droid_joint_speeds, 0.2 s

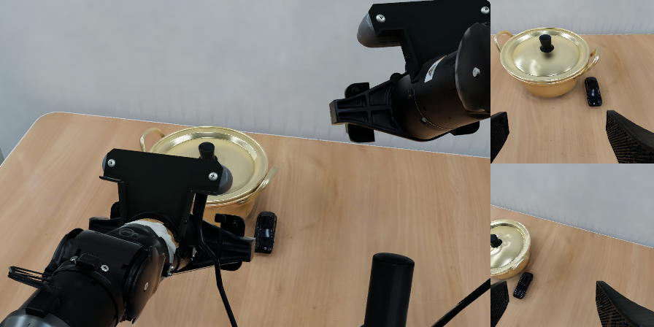R joints 15 57 -48 6 38 -4, 275 -53 240, 69 28 -66, 35 -94 -3, 78. L joints -7 25 -8 6 22 -9, 195 143 125, 83 -5 -55, -4 -100 4, 89. Camera -269 -5 590, 77 15 -62, 19 -98 0

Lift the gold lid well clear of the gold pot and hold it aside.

[0.18, 0.44, -0.42, -0.07, 0.18, 0.06, 0.23, -0.29, 0.25, -0.11, 0.55, 0.07, -0.76, 0.12]
